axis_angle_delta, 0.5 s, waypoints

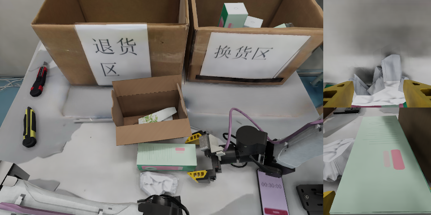R 114 -60 44, 1 95 -30, 100 -1 0, 92. L -20 33 53, 32 -3 -95, -9 99 -7, 52. Camera -71 31 631, 53 -1 -85, -1 -100 0

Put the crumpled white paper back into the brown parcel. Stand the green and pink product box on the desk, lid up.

right position: 0.2 1.7 -0.5; rotation: 0.22 0.14 -0.96 1.6; gripper: 9.2
left position: 1.1 1.7 -3.3; rotation: 0.94 -0.34 0.04 5.0; gripper: 5.2
